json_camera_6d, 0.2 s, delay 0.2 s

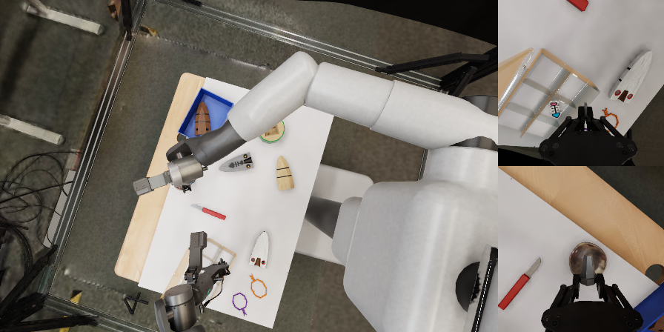R -224 48 828, -29 14 95, -34 -94 4, 25. L -87 320 801, 25 2 97, 95 -18 -25, 3. Camera 927, -1 -6 -100
{"right": {"position": [-0.224, 0.048, 0.828], "rotation": [-0.895, 0.307, -0.325, -0.336, -0.941, 0.036], "gripper": 0.025}, "left": {"position": [-0.087, 0.320, 0.801], "rotation": [-0.165, -0.984, 0.061, 0.953, -0.175, -0.246], "gripper": 0.003}}

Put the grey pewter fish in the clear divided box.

{"right": {"position": [-0.225, 0.046, 0.845], "rotation": [-0.895, 0.307, -0.325, -0.336, -0.941, 0.037], "gripper": 0.000}, "left": {"position": [-0.084, 0.320, 0.831], "rotation": [-0.130, -0.990, 0.054, 0.959, -0.140, -0.246], "gripper": 0.000}}
